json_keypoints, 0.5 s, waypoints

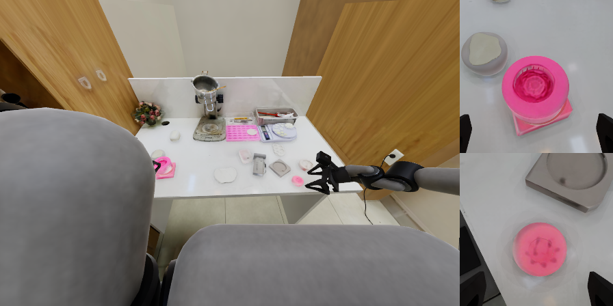R 389 -269 48, 31 61 -73, 89 -46 -1, 72. L 401 373 128, 77 -15 -62, -19 -98 0, 88. Base. Camera 67 61 534, 70 0 -72, 0 -100 0
{"right": {"points": [351.6, -341.3, 136.3, 348.2, -247.4, 48.8, 429.4, -289.7, 48.1]}, "left": {"points": [309.1, 391.6, 202.8, 390.7, 320.3, 128.0, 411.8, 426.5, 128.1]}, "base": [0.0, 0.0, 0.000]}

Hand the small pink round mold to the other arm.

{"right": {"points": [358.9, -335.5, 128.1, 357.0, -241.8, 40.4, 437.9, -283.9, 41.1]}, "left": {"points": [309.3, 391.8, 202.6, 390.7, 319.7, 127.8, 412.1, 427.6, 128.0]}}
